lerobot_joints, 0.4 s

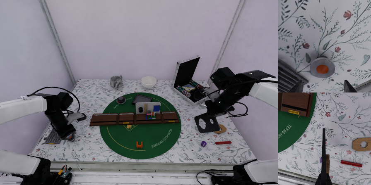R joints 18 73 69 -71 -1 1, 238 -317 180, 23 9 -97, 29 -96 -2, 6. L joints -9 76 45 -59 0 31, 192 372 56, -1 0 -100, -63 -78 0, 57. Camera -167 -1 655, 76 2 -65, 2 -100 0
{"right_j1.pos": 18.1, "right_j2.pos": 73.0, "right_j3.pos": 68.6, "right_j4.pos": -71.2, "right_j5.pos": -1.4, "right_j6.pos": 1.5, "right_grip.pos": 6, "left_j1.pos": -8.8, "left_j2.pos": 76.2, "left_j3.pos": 44.8, "left_j4.pos": -59.4, "left_j5.pos": -0.1, "left_j6.pos": 30.8, "left_grip.pos": 60}

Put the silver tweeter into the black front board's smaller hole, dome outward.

{"right_j1.pos": 18.1, "right_j2.pos": 73.0, "right_j3.pos": 68.6, "right_j4.pos": -71.2, "right_j5.pos": -1.4, "right_j6.pos": 1.5, "right_grip.pos": 0, "left_j1.pos": -8.8, "left_j2.pos": 78.3, "left_j3.pos": 42.3, "left_j4.pos": -54.4, "left_j5.pos": -0.1, "left_j6.pos": 31.3, "left_grip.pos": 59}
